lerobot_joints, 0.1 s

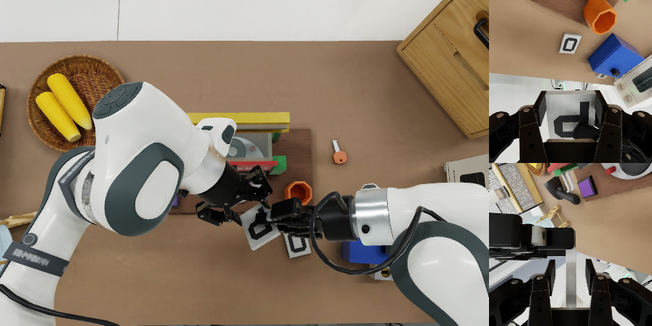R joints 14 -9 5 -128 69 116 8, 449 -23 270, -7 87 -49, -41 -47 -78, 37. L joints -21 14 -7 -92 -36 93 -46, 468 1 251, -41 -47 -78, 50 -83 24, 60. Camera 484 11 870, 13 1 -99, -1 -100 -1
{"right_j1.pos": 13.7, "right_j2.pos": -9.0, "right_j3.pos": 4.6, "right_j4.pos": -127.8, "right_j5.pos": 69.3, "right_j6.pos": 115.5, "right_j7.pos": 7.8, "right_grip.pos": 42, "left_j1.pos": -20.9, "left_j2.pos": 13.6, "left_j3.pos": -6.9, "left_j4.pos": -91.5, "left_j5.pos": -35.9, "left_j6.pos": 92.9, "left_j7.pos": -45.8, "left_grip.pos": 68}

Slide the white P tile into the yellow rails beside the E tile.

{"right_j1.pos": 14.4, "right_j2.pos": -8.5, "right_j3.pos": 5.7, "right_j4.pos": -128.2, "right_j5.pos": 70.4, "right_j6.pos": 118.6, "right_j7.pos": 6.6, "right_grip.pos": 42, "left_j1.pos": -20.9, "left_j2.pos": 13.6, "left_j3.pos": -6.9, "left_j4.pos": -91.5, "left_j5.pos": -35.9, "left_j6.pos": 92.9, "left_j7.pos": -45.8, "left_grip.pos": 23}
